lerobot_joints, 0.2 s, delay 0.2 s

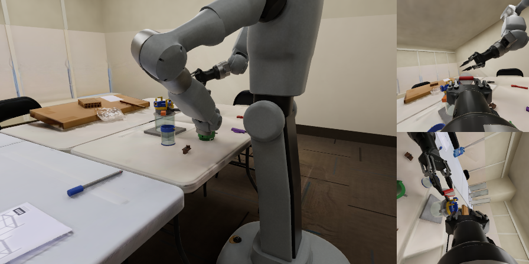R joints 39 46 -124 128 20 -23 45, 453 -46 233, 73 62 -30, 35 3 94, 24. L joints 29 -33 76 -112 -18 -34 -47, 380 7 190, 71 -69 12, -67 -72 -16, 56. Camera -246 975 371, 49 -82 -29, -86 -51 0
{"right_j1.pos": 39.5, "right_j2.pos": 46.0, "right_j3.pos": -124.1, "right_j4.pos": 127.9, "right_j5.pos": 19.5, "right_j6.pos": -23.2, "right_j7.pos": 44.8, "right_grip.pos": 24, "left_j1.pos": 29.3, "left_j2.pos": -32.6, "left_j3.pos": 76.3, "left_j4.pos": -111.6, "left_j5.pos": -17.8, "left_j6.pos": -34.0, "left_j7.pos": -46.6, "left_grip.pos": 55}

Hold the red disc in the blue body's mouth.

{"right_j1.pos": 41.3, "right_j2.pos": 49.9, "right_j3.pos": -132.9, "right_j4.pos": 126.1, "right_j5.pos": 4.6, "right_j6.pos": -28.6, "right_j7.pos": 48.6, "right_grip.pos": 24, "left_j1.pos": 31.6, "left_j2.pos": -32.4, "left_j3.pos": 73.7, "left_j4.pos": -111.6, "left_j5.pos": -17.6, "left_j6.pos": -33.7, "left_j7.pos": -45.5, "left_grip.pos": 15}
